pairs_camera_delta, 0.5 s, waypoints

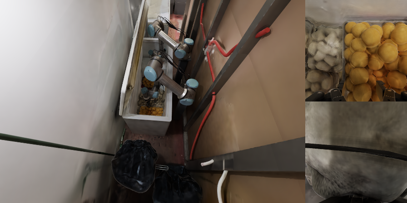R 62 -703 2089, 28 -4 96, -96 4 29, 0. L -41 49 1656, 16 57 81, -8 82 -56, 59. Camera 1851, 0 -45 -89

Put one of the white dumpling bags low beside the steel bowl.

R: position x=-4 y=+31 z=-16 rotation rx=-0.3 ry=-0.4 rz=+0.2 grip=-1 | L: position x=+0 y=+0 z=+0 rotation rx=+0.1 ry=-0.1 rz=+0.0 grip=+1
